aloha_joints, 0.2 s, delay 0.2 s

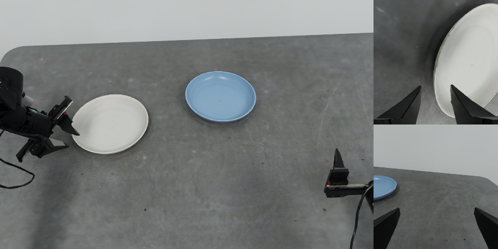R joints 0 1 1 -5 8 -6, 243 -328 157, 98 -15 -12, -14 -98 13, 90. L joints 6 112 76 -38 25 -32, 419 262 46, 27 -41 -87, 49 -72 50, 34. Camera -33 28 615, 63 -6 -77, -10 -100 0
[0.097, 1.953, 1.335, -0.661, 0.445, -0.566, 0.38, 0.004, 0.025, 0.021, -0.083, 0.141, -0.111, 1.00]

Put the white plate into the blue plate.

[0.079, 1.983, 1.315, -0.603, 0.433, -0.593, 0.37, 0.004, 0.025, 0.021, -0.083, 0.141, -0.111, 1.00]
